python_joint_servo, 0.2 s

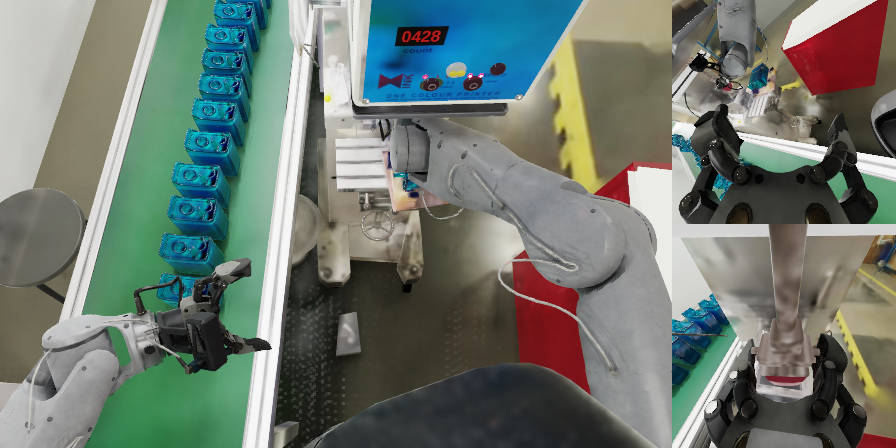R joints 18 -79 -61 -52 71 26 -33, 774 -266 239, 97 -23 -11, -23 -97 0, 80. L joints 47 -22 -43 -109 77 -41 33, 362 105 248, 8 -97 -21, -82 5 -57, 120. Camera 200 38 920, 35 -10 -93, -28 -96 0
right.servo_j([0.319, -1.385, -1.068, -0.900, 1.240, 0.452, -0.578])
right.gripper.move(0.080)
left.servo_j([0.826, -0.392, -0.757, -1.909, 1.347, -0.708, 0.579])
left.gripper.move(0.120)

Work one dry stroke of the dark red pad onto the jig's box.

right.servo_j([0.322, -1.381, -1.071, -0.905, 1.236, 0.442, -0.577])
right.gripper.move(0.104)
left.gripper.move(0.121)
